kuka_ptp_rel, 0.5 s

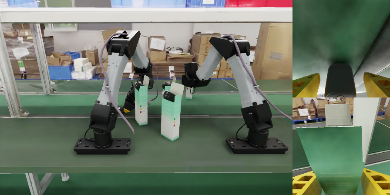R joints 23 123 65 43 35 9, 541 -155 115, 95 -22 -22, -23 -97 0, 48. L joints -22 122 80 -63 -27 63, 331 228 22, -3 52 -85, -100 -2 2, 58. Camera -581 126 420, 94 0 -35, 0 -100 0

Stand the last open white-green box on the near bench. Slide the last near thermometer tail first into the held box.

R: PTP_REL {A1 0.12, A2 -0.36, A3 0.06, A4 -0.14, A5 0.34, A6 0.06}
R: GRIP(37.9)
L: PTP_REL {A1 0.17, A2 -0.25, A3 0.64, A4 -0.35, A5 0.15, A6 0.15}
L: GRIP(0.0)
